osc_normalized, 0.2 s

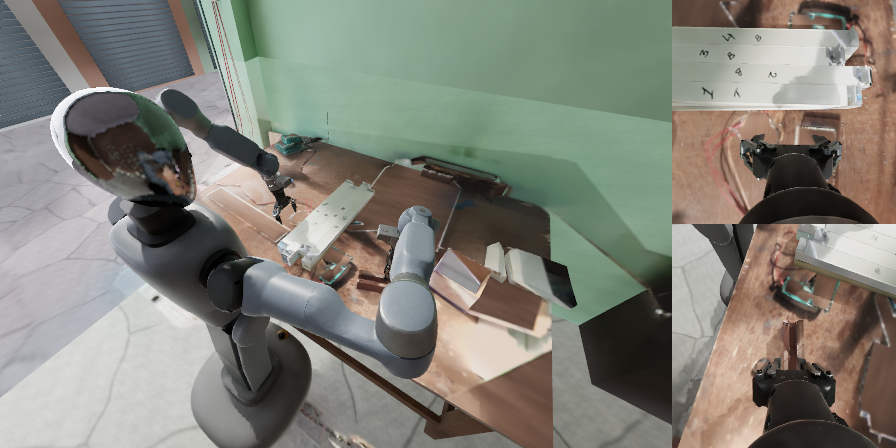R 379 -431 111, -4 14 -99, 95 32 0, 34. L 471 119 48, 0 -21 -98, -100 1 -1, 103. Camera -119 -527 874, 59 37 -72, 53 -85 0

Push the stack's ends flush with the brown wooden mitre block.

[-0.011, -0.072, 0.002, -0.010, -0.005, 0.017, 0.41, 0.003, -0.002, 0.005, -0.004, -0.002, -0.005, -1.00]
